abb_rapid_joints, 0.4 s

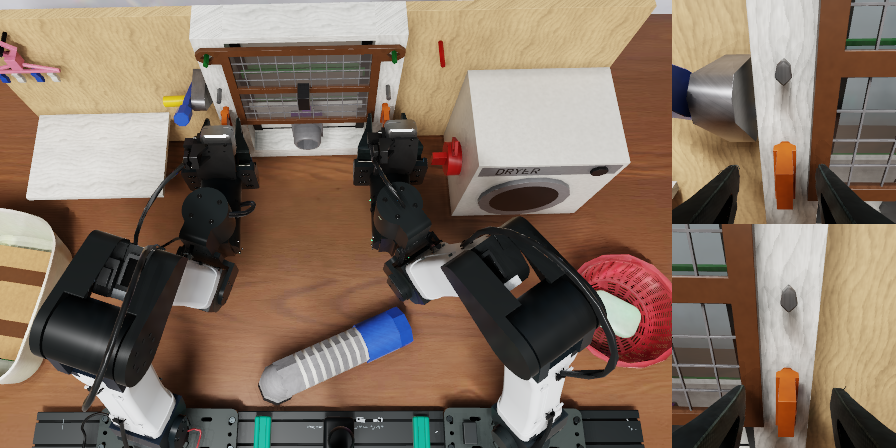R joints 34 112 39 73 33 0, 434 -69 169, 100 1 -1, 1 -100 0, 45. L joints -17 106 27 78 -20 0, 428 174 167, 100 4 -1, 4 -100 0, 42. Camera 13 8 914, 33 0 -94, 0 -100 0
T_ROB_R: MoveAbsJ [34.4,111.7,38.6,73.3,33.1,0.0], vmax, fine, tool0;
T_ROB_R: g_MoveTo 44.6;
T_ROB_L: MoveAbsJ [-16.9,106.1,27.3,78.0,-20.0,-0.4], vmax, fine, tool0;
T_ROB_L: g_MoveTo 41.6;

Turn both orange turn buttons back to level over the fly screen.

T_ROB_R: MoveAbsJ [34.4,111.7,38.6,73.2,32.9,0.0], vmax, fine, tool0;
T_ROB_R: g_MoveTo 44.4;
T_ROB_L: MoveAbsJ [-16.9,106.1,27.2,78.6,-18.8,-0.4], vmax, fine, tool0;
T_ROB_L: g_MoveTo 41.3;
